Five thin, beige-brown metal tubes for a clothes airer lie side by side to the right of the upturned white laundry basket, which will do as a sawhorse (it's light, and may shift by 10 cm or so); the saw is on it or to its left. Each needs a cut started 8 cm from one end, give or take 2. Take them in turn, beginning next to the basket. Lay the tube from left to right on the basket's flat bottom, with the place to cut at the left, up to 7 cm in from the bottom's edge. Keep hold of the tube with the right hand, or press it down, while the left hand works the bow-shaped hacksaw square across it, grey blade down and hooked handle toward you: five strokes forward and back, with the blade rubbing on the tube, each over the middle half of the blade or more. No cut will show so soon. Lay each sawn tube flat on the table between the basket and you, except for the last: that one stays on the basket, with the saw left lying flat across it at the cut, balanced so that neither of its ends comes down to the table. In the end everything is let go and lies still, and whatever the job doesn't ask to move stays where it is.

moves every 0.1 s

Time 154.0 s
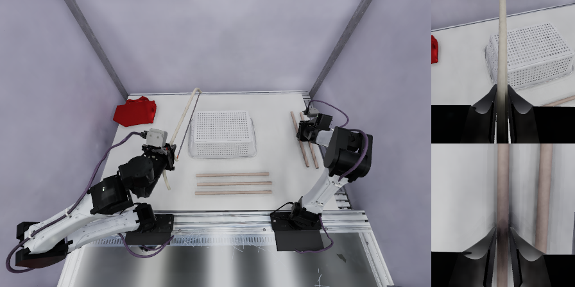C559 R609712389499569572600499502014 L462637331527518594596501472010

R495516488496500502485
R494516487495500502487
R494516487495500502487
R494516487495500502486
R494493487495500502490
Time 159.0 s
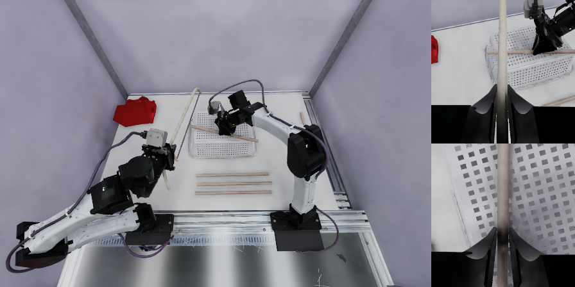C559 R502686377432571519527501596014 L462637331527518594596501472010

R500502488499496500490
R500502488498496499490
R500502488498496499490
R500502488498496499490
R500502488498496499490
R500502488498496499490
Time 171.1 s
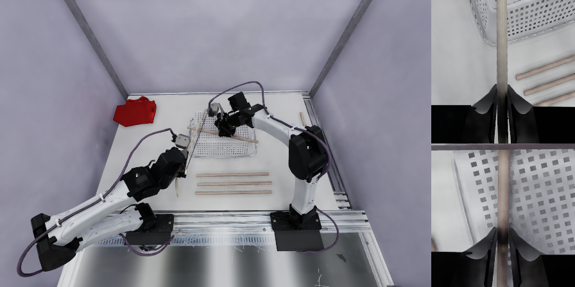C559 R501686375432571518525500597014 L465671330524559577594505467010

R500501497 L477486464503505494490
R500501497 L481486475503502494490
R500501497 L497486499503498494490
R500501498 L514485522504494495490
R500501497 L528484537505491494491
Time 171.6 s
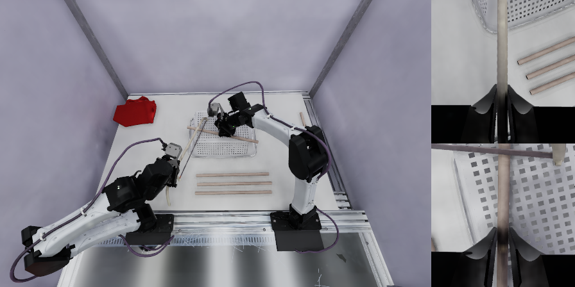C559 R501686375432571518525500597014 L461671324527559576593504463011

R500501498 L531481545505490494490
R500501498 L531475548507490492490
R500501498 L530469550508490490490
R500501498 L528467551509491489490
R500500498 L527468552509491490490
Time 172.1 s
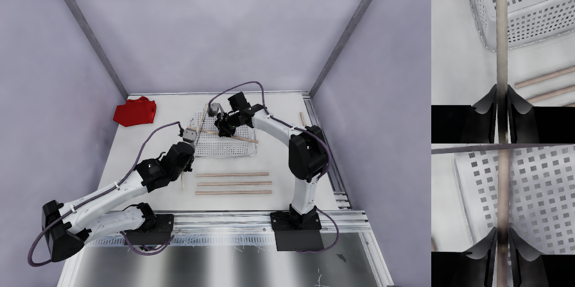C559 R501686375432571518525499597014 L470673339517562577596507473011

R500501498 L525468552509491490490
R500501498 L525469554509492491490
R500501498 L523470555509491491490
L520473556508491492490
L516475556507491493490
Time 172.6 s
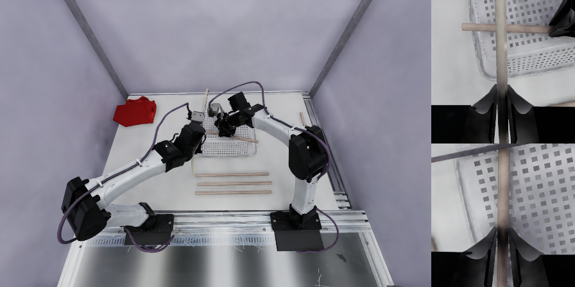C559 R501686374432571518524499597014 L477670354512560579598506481010

L513478555507491494491
R500501498 L509481543506493494490
R500500500500500500490 L500500500500500500491
L500500500
L494505486
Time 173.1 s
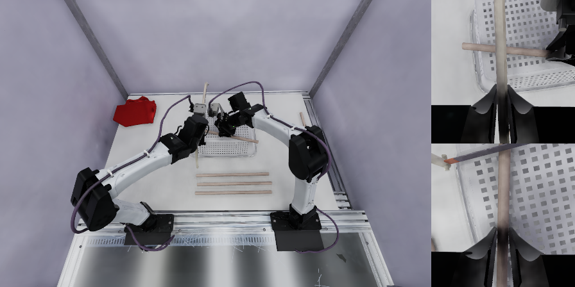C559 R501686374432571518524499597014 L479668362510556582599504485010

L494504488
L494502478498502500491
L490501464499504499491
L489501460499504498491
L487499456499505498491
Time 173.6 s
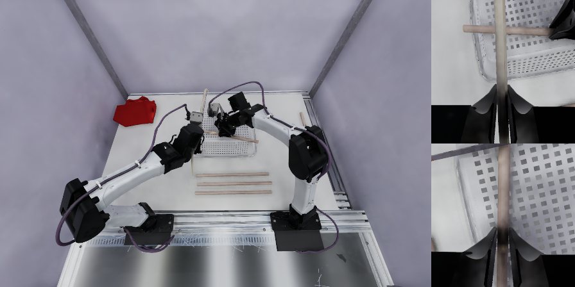C559 R501686374432571518524499597014 L476670353513558581598505481010

L488496459500505498491
L491493467501504497491
L489492466501504496491
L487490466502504495491
L489489471502503494491
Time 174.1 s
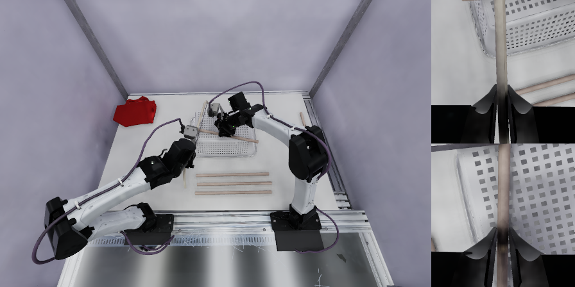C559 R501686374432571517524499597014 L470672339518560578596506473010

L487489469503503494491
L488488473503503494491
L488489474503503494491
L492487483503501494491
L494486488503500494491
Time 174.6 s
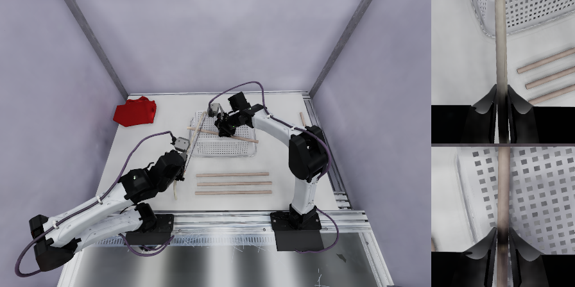C559 R501686374432571517524499597014 L464672328523561576594506466010

L496485490504499494491
L495485490504500494491
L494485490504499494491
L494485494504498494491
L496485495504498494491
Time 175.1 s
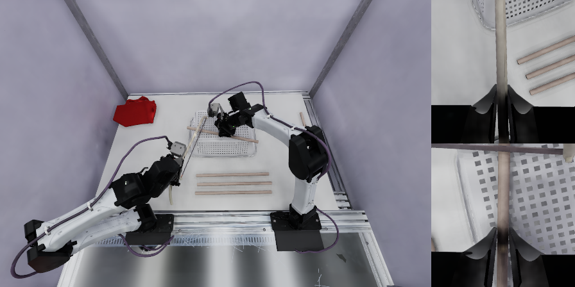C559 R501686374432571517524499597014 L462672323526562574593506463010

L496485497504498494491
L496485497504498494491
L497484497504498494491
L499485499504498494491
L501485501505497494491
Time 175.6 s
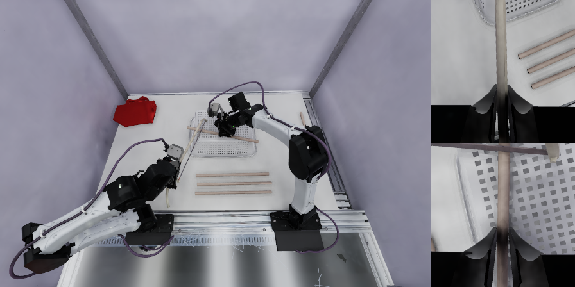C559 R501686374432571517524499597014 L459671321527562574592506461010

L502485503505496493491
L503484504505496492491
L503484506505496492491
L503484506505496493491
L503484506505496493491
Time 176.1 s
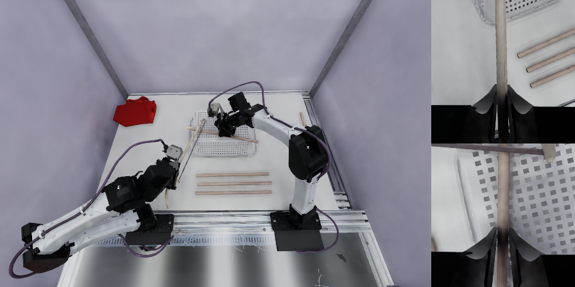C559 R501686374432571517524499597014 L459671320528562574592505462010

L503486506505497494491
L503486506505498495491
L504488505504499496491
L504490504503499497491
L504492503502500497490
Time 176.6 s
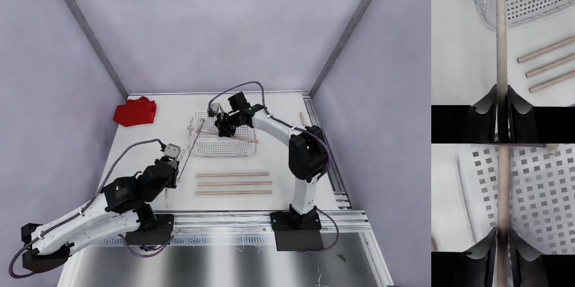C559 R501686374432571517524499597014 L459669321527558576593503464010

L503493502
L502494501
L501497500
hold
hold
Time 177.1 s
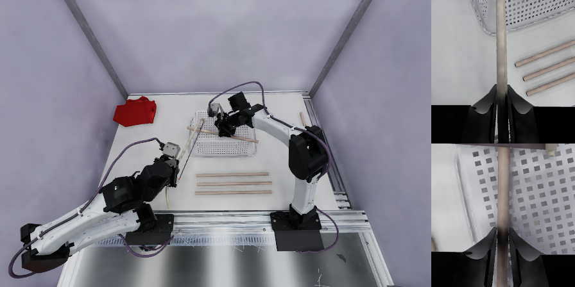C559 R501686374432571517524499597014 L460667322529556578594501465010

L500502498
L500503498
L500503498
L500503498
L500503498
L500503498
L500503498
L508500511500499501491
L517498523501498501491
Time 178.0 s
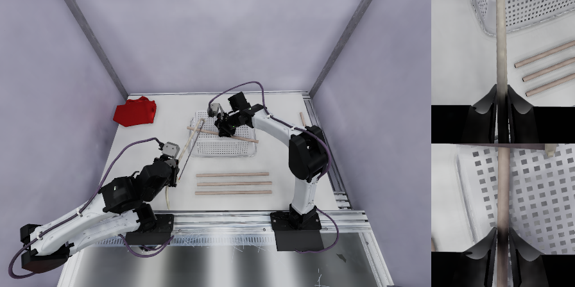C559 R501686374432571517524499597014 L461666323529556578594501465010

L524496534501496500491
L527496541502495499491
L527495542502495498491
L525494542502495498491
L523495543502495498491
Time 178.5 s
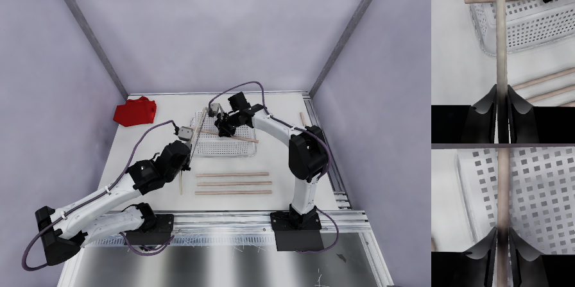C559 R501686374432571517524499597014 L470667338521557579596503473010

L520495543502495498491
L518495543502495498491
L517495545502494499491
L515495546502494499491
L513495546502494499491
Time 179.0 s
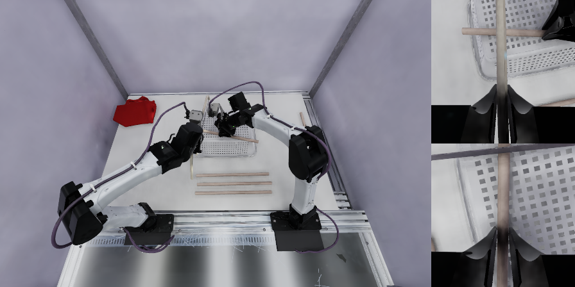C559 R501686374432571517524499597014 L477666353515557581598502480010

L510495546502494499491
L507496546501494499491
L505497538501495500490
L499503509500499500491
L494508480499503501490
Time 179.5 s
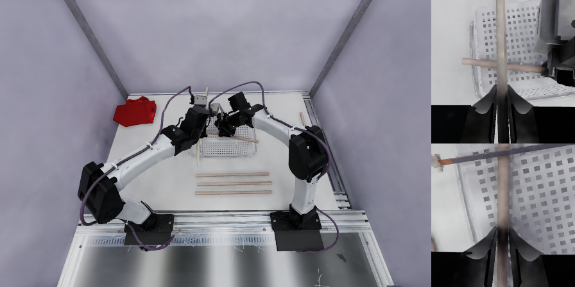C559 R501686374432571517524499597014 L481664369510555583599501487010

L490512460498505501491
L485514449497507502491
L484515444497508502491
L483516446497507502491
L480517447497507503491
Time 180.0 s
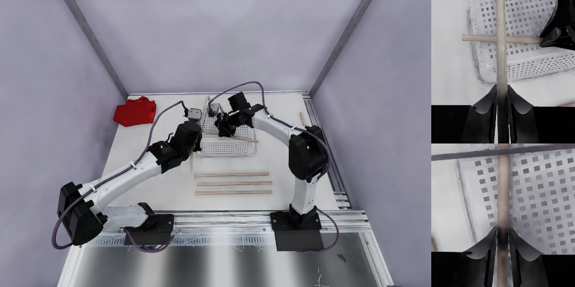C559 R501686374432571517524499597014 L477664353518554582598500479010

L479518448496507503491
L477518449496507504491
L474518450496506504491
L472518451496506504491
L471518452496506504491
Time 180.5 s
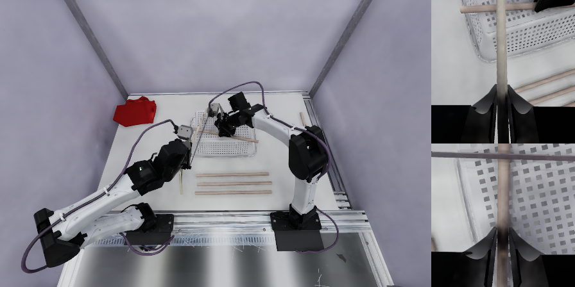C559 R501686374432571517524499597014 L470664336527553580595499469010

L469517454496505504491
L468516456496505505491
L473517468496502505491
L488516494497497505491
L503515518498493505491
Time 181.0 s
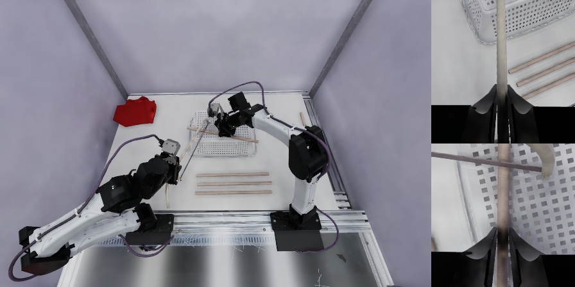C559 R501686374432571517524499597014 L464663324534552578592498461010

L516512533499491505491
L519509540499490504491
L519504542499491503490
L517501542500491501490
L515500542500492501490
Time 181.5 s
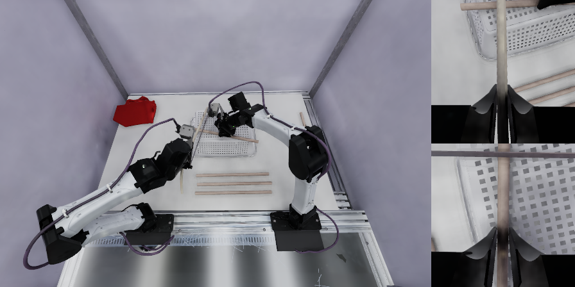C559 R501686374432571517524499597014 L472665339522556580596501472010

L514500542500493500491
L514499542501493500491
L513499544501494500491
L512498544501494500491
L510498545501494500491
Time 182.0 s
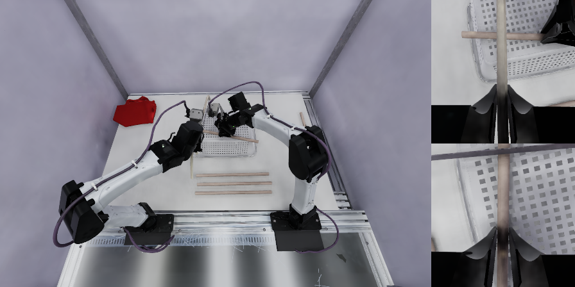C559 R501686374432571517524499597014 L478665356515556581598502481010

L508498546501493500491
L507498546501494500491
L504499533501495500491
L497504503500499500491
L492508476499503501490
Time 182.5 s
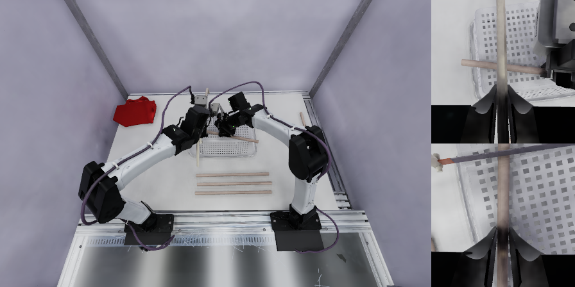C559 R501686374432571517524499597014 L482664369510555583599501487010

L489513459497505501491
L484514448497507502491
L484516444496508502491
L483517444496508503491
L481518446496507503491
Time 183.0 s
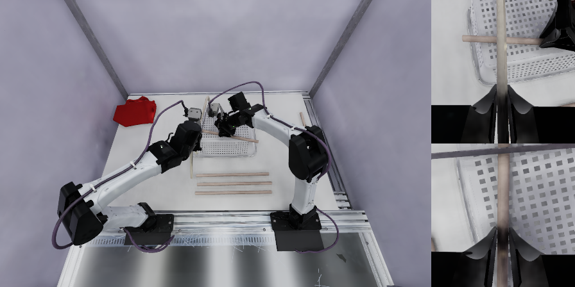C559 R501686374432571517524499597014 L477664353518554582598500479010

L479519447496507503491
L476519448496507504491
L474519451496506504491
L475519456496505504491
L477519462496504504491
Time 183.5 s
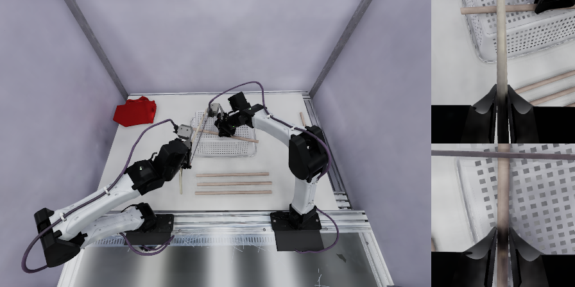C559 R501686374432571517524499597014 L471664336526553581595499469010

L479519469496503505491
L482519475496502505491
L483519480496501505491
L485519483496500505491
L486519485496499505491
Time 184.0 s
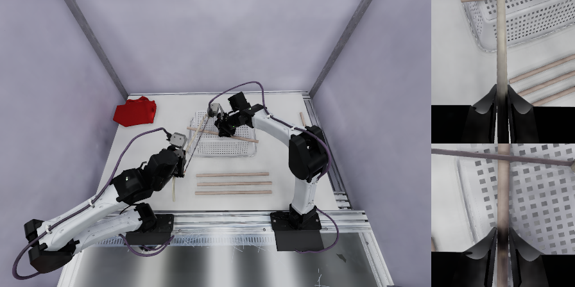C559 R501686374432571517524499597014 L467664329530553579594499465010

L487519486496499505491
L487518487496499505491
L486518487496499504491
L486518488496499505491
L488519491497499505491
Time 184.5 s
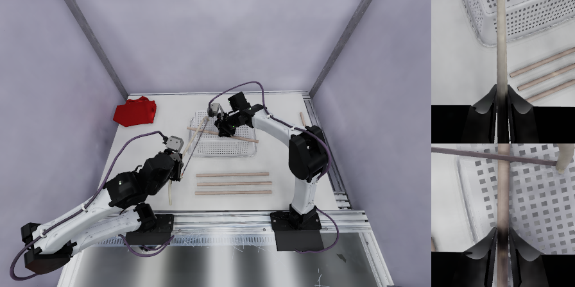C559 R501686374432571517524499597014 L464663326532554578593499463010

L491519493497498505491
L493519495497498504491
L493519496497498504491
L493519496497498504491
L493519496497498504491
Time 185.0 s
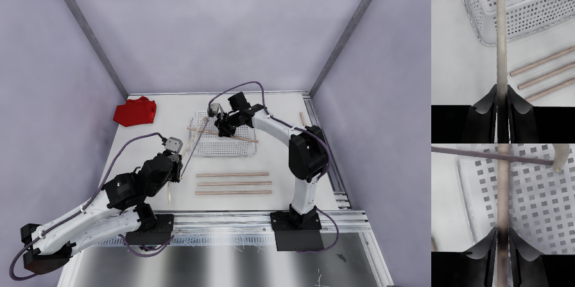C559 R501686374432571517524499597014 L464664325532553579593499463010

L494518497496498505491
L495513497497498504491
L495511498497499504491
L496510498497499504491
L496509498497500504491
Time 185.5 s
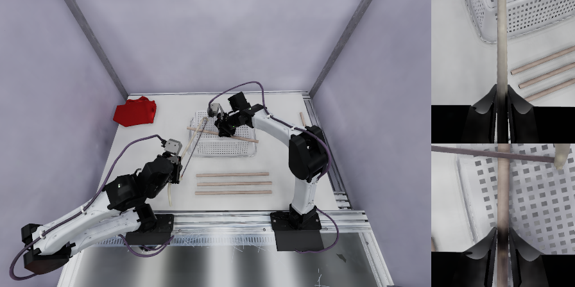C559 R501686374432571517524499597014 L463666325530554579593499465010

L497507498498500504491
L498505498498500503491
L499502499
hold
hold
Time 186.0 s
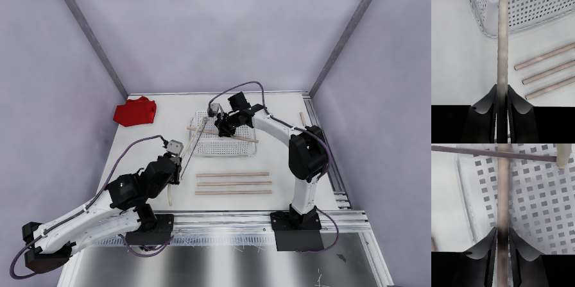C559 R501686374432571517524499597014 L462668324528557577594502465010

L501497500
L501496501
L501496501
L501496501
L502496500
L502496500
L502496501
L501496501
L508493513502499498491
L516489526503497497491
L523485537504495496491
L528484545505495496491
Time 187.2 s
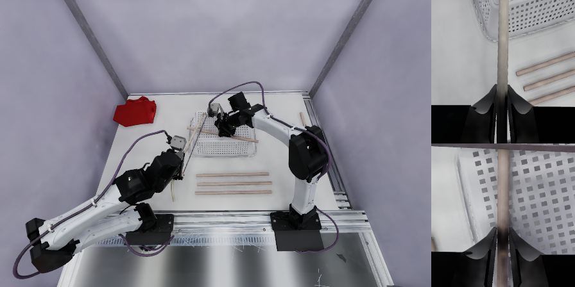C559 R501686374432571517524499597014 L464669330523558578595503470010

L531482547505495495491
L531480548506496494491
L529480549506496494491
L526481550506496494490
L525480551506495494491
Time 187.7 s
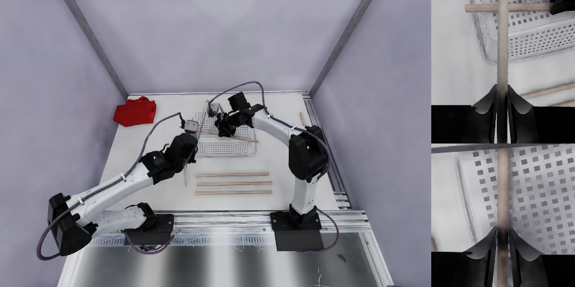C559 R501686374432571517524499597014 L473669346515559579597505478010

L523480553506495494491
L522480553506495494491
L519481553506495495491
L516482551506495495491
L513484549505496496491
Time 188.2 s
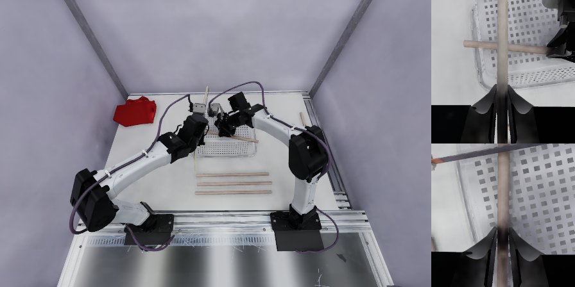C559 R501686374432571518524499597014 L479667363509558581599504486010

L506489520504500496491
L500496493503503497490
L496502470501506498491
L491503458501508498491
L490504453500509499491
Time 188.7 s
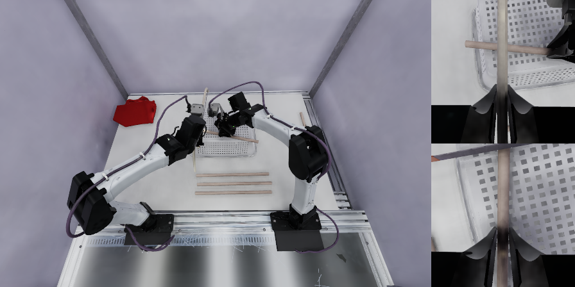C559 R501686374432571518524499597014 L478667359511556582599502485010

L490503453500509499491
L488502455500509499491
L487501456501509498491
L485501456501508498491
L483499457501508498491
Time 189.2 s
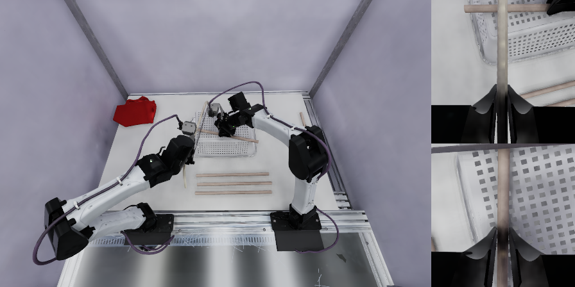C559 R501686374432571518524499597014 L471669341520557580597502475010

L482498459501508498491
L481497461501507498491
L481496465501507498491
L483495468501506498491
L489496481501503498491
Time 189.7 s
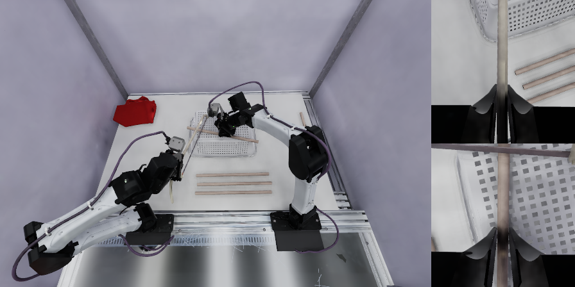C559 R501686374432571518524499597014 L463667326528557577594502465010

L496498491
L503497504509499495491
L508494511517498492491
L508487511524498490491
L507476510528498488491
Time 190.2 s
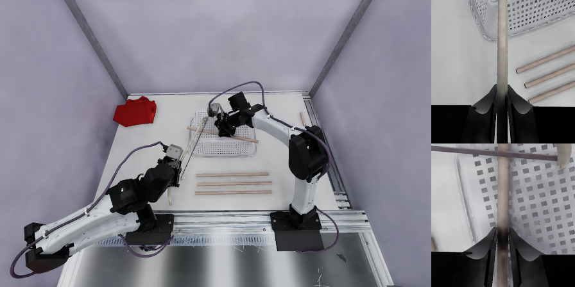C559 R501686374432571518524499597014 L462671324530550581593504463010

L507447512528498487491
L506423514528496485490
L504428515522495486491
L503442512516495488490
L503456510511496488490
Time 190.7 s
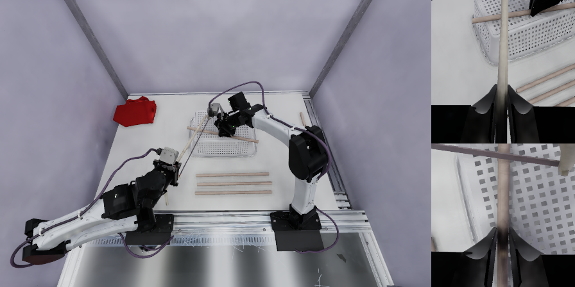C559 R501686374432571518524499597014 L463660325534531589593506463011

L503464508509496490490
L504467507508497490490
L504467507508498489490
L505469506507498489490
L505475504506499490490
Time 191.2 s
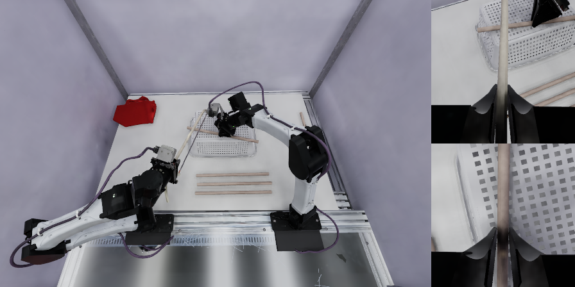C559 R501686374432571518524499597014 L463655327533526591594505465011

L505482503504500492490
L504491502502500495490
L503496500
L503499499
L502501499
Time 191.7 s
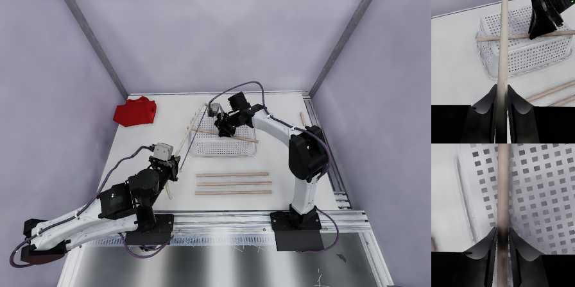C559 R501686374432571518524499597014 L463651327533521592594501466011

L501501499
L501501499
hold
L501501499
L501501499
L501501499
L501502499
L501502499
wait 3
R501478498500499500490 L499487505501498500490
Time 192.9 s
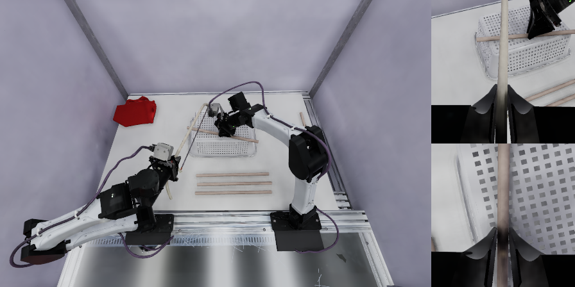C559 R501686374432571517524500597014 L464651327534521592594501465011

R501455497500498500490 L499473511502496500490
R508444482500495500490 L500459515503495500490
R512435474505492502490 L499454519503493500490
R513443471510491506490 L498471513502495502490
R514447470513491509490 L498489507501498503490
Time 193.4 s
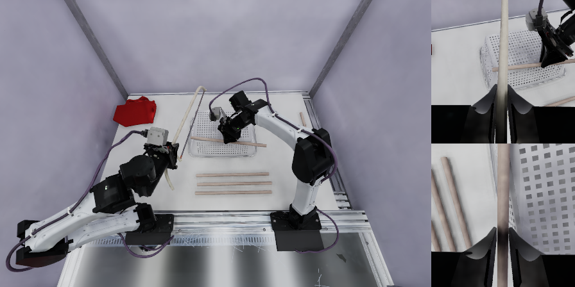C559 R508682360439579501519513597014 L464635332529516594596496471011

R511455472515491511490 L498504502500500505490
R506465479516492513490 L498508502499500505490
R503474484517492513490 L498508502499500505490
R500479488517492514490 L498508502499500505490
R494486498519491515490 L499507501500500504490
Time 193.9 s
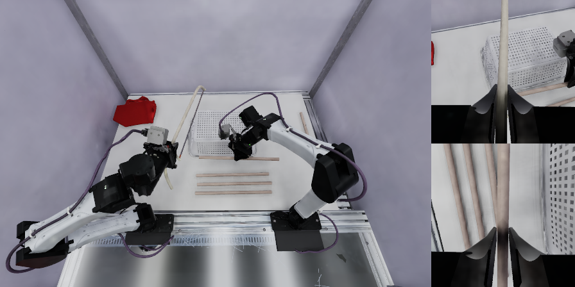C559 R518686340441580492510518598014 L464636332528517594596498471011

R488490508521492517490 L500506501500500503490
R485493516521492517490 L500506500
R482488522521494517490 L501505500
R478482530522495517490 L501505500
R476479534522496517490 L501505500
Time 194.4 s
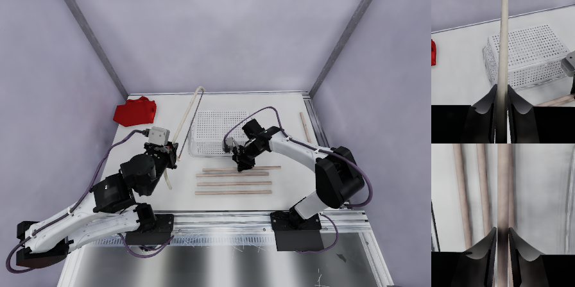C559 R521696333441579487503518598014 L464637332528518594596501471011

R476479535521497517490 L501503500
R477479534520498516490
R478479533519499515490 L500498500
R478479533518499514490 L500497501
R478479534518499514490 L499497501
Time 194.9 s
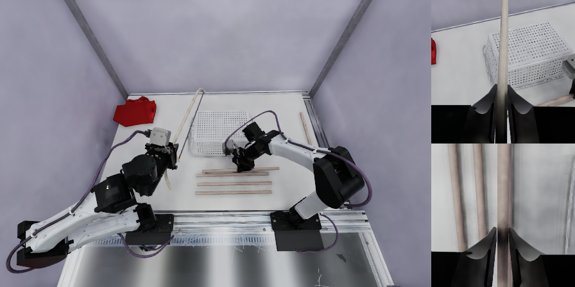C559 R521699333439578489501515599014 L464638332528518594596501471011

R478480534517499514490 L500497500
R479481533516499514490 L500497500
R479479532516499513490 L500498500
R479476533516499513490 L499497501
R479473533517499513490 L500498501
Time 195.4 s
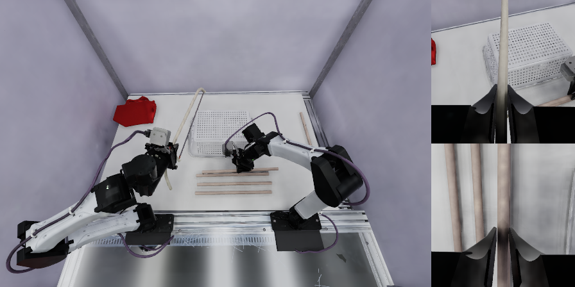C559 R521701333439578488500515599014 L464637332528518594596501471011

R480473533516500513490
R480473533516500513490
R480473532516500513490
R480474531515500512490
R482475527514500511490
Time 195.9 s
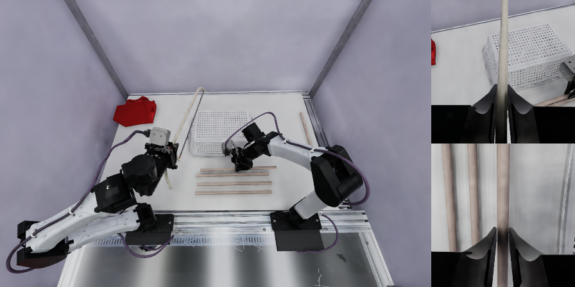C559 R519700335436576491499511599014 L464637332528518594596501471011

R485477524513500509490
R488480521511500507490
R492486516508500505490
R496493510504500503490
R500500503
